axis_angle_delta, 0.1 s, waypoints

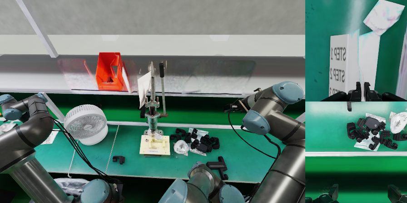R 375 -387 425, 49 1 -87, 0 100 1, 88. L 418 1003 122, 0 0 -100, 99 14 0, 9. Camera -102 28 963, 70 5 -71, 5 -100 -2

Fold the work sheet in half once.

left position: 0.9 0.1 -1.1; rotation: -0.75 0.46 0.47 0.5; gripper: 0.0
